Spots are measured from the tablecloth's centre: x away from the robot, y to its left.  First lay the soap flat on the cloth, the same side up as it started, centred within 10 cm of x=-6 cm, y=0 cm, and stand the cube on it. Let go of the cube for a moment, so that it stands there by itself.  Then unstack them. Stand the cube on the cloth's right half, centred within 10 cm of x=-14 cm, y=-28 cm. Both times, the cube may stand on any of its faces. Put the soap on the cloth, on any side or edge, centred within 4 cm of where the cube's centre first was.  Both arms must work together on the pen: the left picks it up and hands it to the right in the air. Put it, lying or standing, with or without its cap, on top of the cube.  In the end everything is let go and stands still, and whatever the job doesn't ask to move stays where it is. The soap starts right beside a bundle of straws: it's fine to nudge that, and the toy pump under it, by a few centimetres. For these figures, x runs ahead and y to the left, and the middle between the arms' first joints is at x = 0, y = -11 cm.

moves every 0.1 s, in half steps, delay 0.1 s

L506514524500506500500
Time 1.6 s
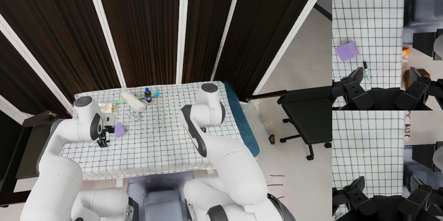C555 R540719370499600498507498400085e549635253 L413720357499600500508500400085e425635240

L513528549500514500500
L518540567500518500500
L516536567500516500500
L514530561500516500500
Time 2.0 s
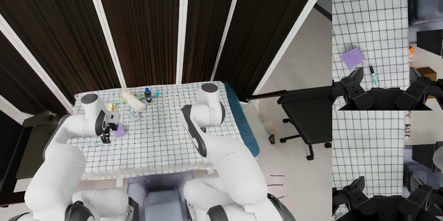C555 R540719370499600498507498400085e549635253 L416727368499600500497500400085e423630253

L514530561500518500500
L516534563498520500500
L514534563500520500500
L514532561500520500500
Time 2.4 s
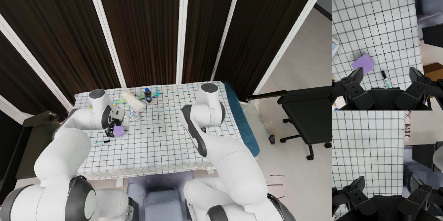C555 R540719370499600498507498400085e549635253 L418733378499600500484499401085e422628266

L514534561500520498500
L514534561500520498500
L516534565500520498500
L516532563500520500500
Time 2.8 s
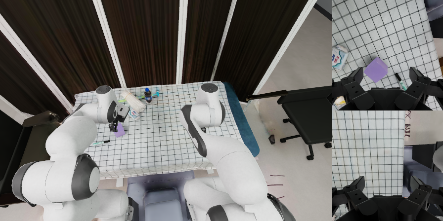C555 R540719370499600498507498400085e549635253 L421740391499600500469500405085e422627282

L516532563498520500500
L516532563500520500500
L516534563500520500500
L516534561500520498500
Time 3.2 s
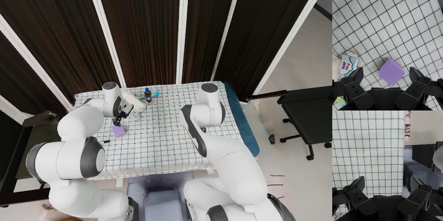C555 R540719370499600498507498400085e549635253 L425747403499600500456499410085e422630297

L514534561500520498500
L514534563500518498500
L518536561500518500500
L518538561500518500500
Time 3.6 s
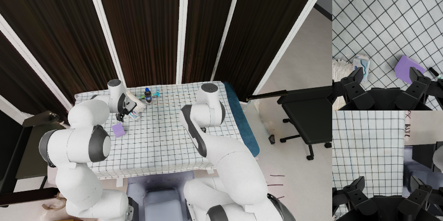C555 R540719370499600498507498400085e549635253 L427754415500600500443500418085e423635311

L516538561500518500500
L514538561500518500500
L514540561500518500500
L508524537498510500500
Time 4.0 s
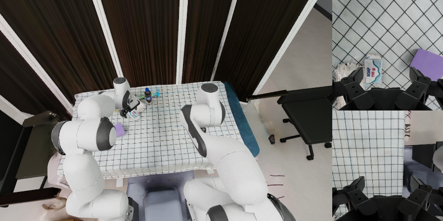C555 R540719370499600498507498400085e549635253 L431762427500600500433500426085e424641323

L506522528498506500500
L506520526
L510530535500506500500
L507524520
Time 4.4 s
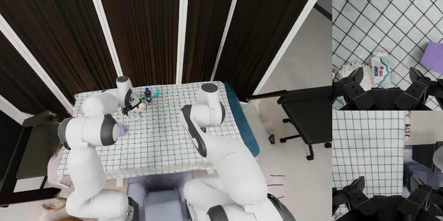C555 R540719370499600498507498400085e549635253 L432767434500600499429499430085e424647329

L503512516
L503510512
L503518514
L503520512
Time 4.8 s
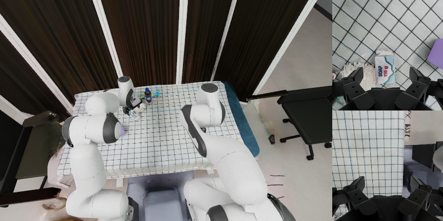C555 R540719370499600498507498400085e549635253 L433770437500600499428499431085e424650333

L503512512
L503510510
L505512510
L503512512
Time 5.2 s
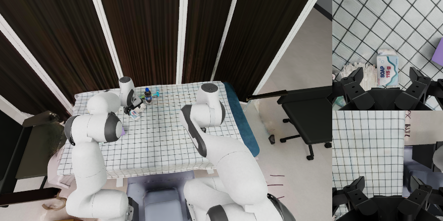C555 R540719370499600498507498400085e549635253 L433773439500600499428499431085e424652335

L503508508
L502504504
hold
hold
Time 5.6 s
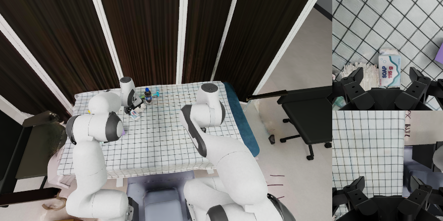C555 R540719370499600498507498400085e549635253 L434774440500600499428499431085e425654337

hold
L501516490
L503532478
L503544480
L501540492
L500528502
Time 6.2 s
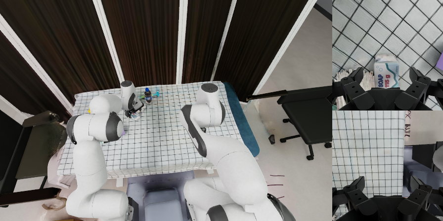C555 R540719370499600498507498400085e549635253 L434781437500600499428499431085e425654337

L498522502
L500518502
L500518502
L500516502
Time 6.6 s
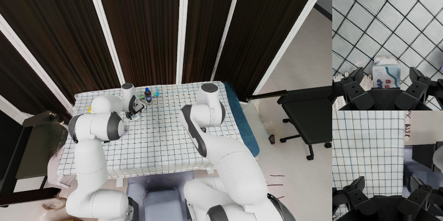C555 R540719370499600498507498400085e549635253 L434786437500600499428499431085e425657339

L500514500
L498514500
L498510502
L500506502500498500460
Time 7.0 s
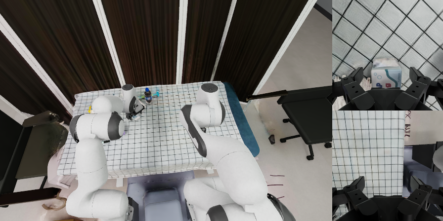C555 R540719370499600498507498400085e549635253 L434788437500600499428499431085e425658340

L500502502500498500460
L500502500500500500460
L500502500500500500460
L500502500500500500460
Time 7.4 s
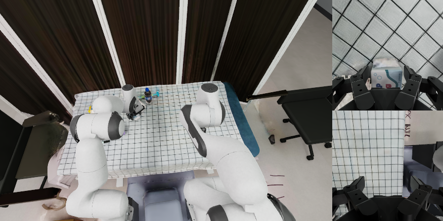C555 R540719370499600498507498400085e549635253 L434788437500600499429499430056e425658341

L500500500500500500460
L498502500500500500460
L500502500500500500460
L500474498500500500460
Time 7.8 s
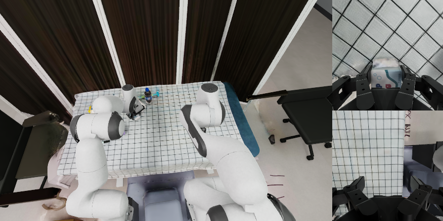C555 R540719370499600498507498400085e549635253 L434788437500600499429499430051e425657340

L502446498
L515430489500498500490
L529438482500496500490
L550472471500482500490
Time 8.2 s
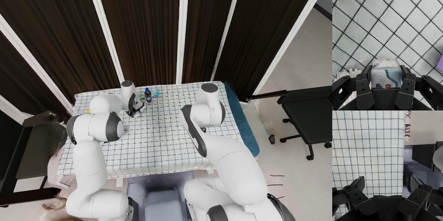C555 R540719370499600498507498400085e549635253 L436778436500600500429500429051e425653336

L558488470500470500490
L558498468500466500490
L556500470500466500490
L554504470500464500490
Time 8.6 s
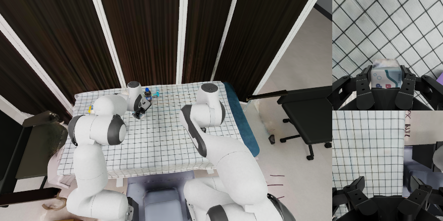C555 R540719370499600498507498400085e549635253 L448776430500600499446499416051e430650332

L556502470500464500490
L556502470502464500490
L554500470502464500490
L556504472502464500490
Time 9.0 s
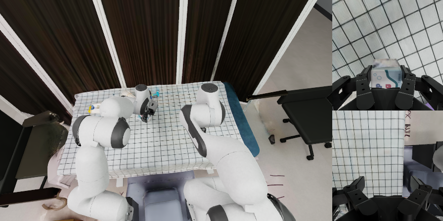C555 R540719370499600498507498400085e549635253 L460776424500600499470499405051e435648329

L556506470500466500490
L548518475500474500490
L535524480500482500490
L525526488500486500490
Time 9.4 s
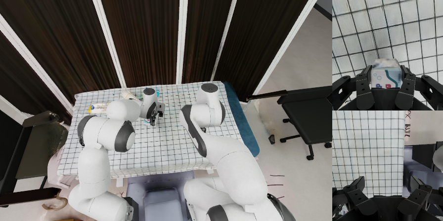C555 R540719370499600498507498400085e549635253 L471779418500600499491499400051e440648328

L512526495500494500490
L504522498
L500522502
L500518502
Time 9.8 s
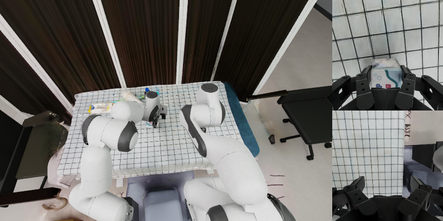C555 R540719370499600498507498400085e549635253 L473784417499600499495499400051e442650329

L502514502
L502512500
L504514500
L504510500
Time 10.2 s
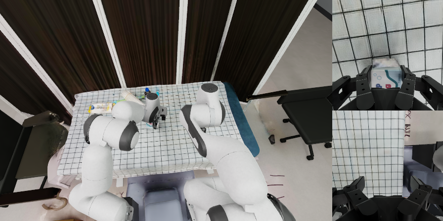C555 R540719370499600498507498400085e549635253 L473787417499600499495499400051e443652331

L502506502
hold
L500498502500500498534
L500498500500500498534
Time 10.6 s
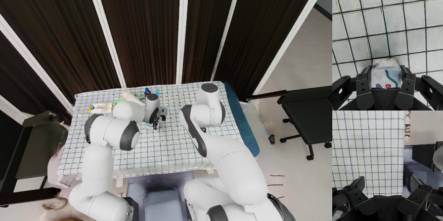C555 R540719370499600498507498400085e549635253 L474788417500600500495499400051e443652331

L500498500500500500534
L500498498500500500527
L500498498500500500519
L500498498500500500511
